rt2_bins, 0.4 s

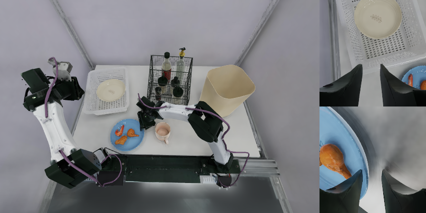R 211 125 22, 7 48 -87, 41 -81 -42, 28. L 286 410 290, 83 -7 -56, -8 -100 0, 26. Camera -123 10 837, 51 2 -86, 2 -100 -1

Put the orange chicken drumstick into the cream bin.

0 123 135 147 112 99 188 172 128 128 128 128 128 128 178
